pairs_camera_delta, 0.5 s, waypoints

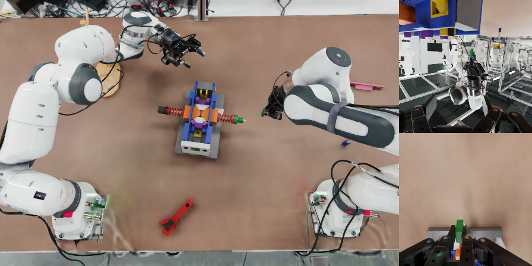R 256 -84 905, -25 30 92, -13 93 -34, 12. L -11 -290 941, 72 63 -29, 69 -65 30, 76. Camera 1039, 0 -34 -94

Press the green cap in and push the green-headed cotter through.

R: position x=+0 y=+0 z=+0 rotation rx=+0.1 ry=+0.1 rz=-0.1 grip=-12 | L: position x=+67 y=+10 z=+18 rotation rx=+39.9 ry=+13.6 rz=-6.6 grip=-1
